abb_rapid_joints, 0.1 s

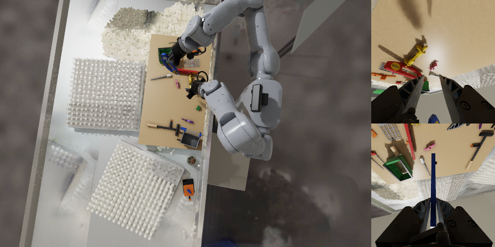R joints 37 -27 -9 -112 -7 -33 72, 459 -185 346, 58 16 -80, 3 98 22, 10. L joints 123 95 -141 -122 6 5 -29, 353 -114 174, 54 -30 -79, 56 82 8, 33. Camera 334 175 1167, 1 -7 -100, -99 -10 0
T_ROB_R: MoveAbsJ [36.6,-26.8,-9.5,-111.9,-6.7,-32.5,71.8], vmax, fine, tool0;
T_ROB_R: g_MoveTo 9.9;
T_ROB_L: MoveAbsJ [122.7,95.5,-140.8,-121.8,6.4,5.4,-29.4], vmax, fine, tool0;
T_ROB_L: g_MoveTo 32.9;

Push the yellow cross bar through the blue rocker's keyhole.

T_ROB_R: g_MoveTo 0.0;
T_ROB_L: MoveAbsJ [121.0,100.2,-138.8,-123.2,21.7,3.1,-23.1], vmax, fine, tool0;
T_ROB_L: g_MoveTo 32.5;
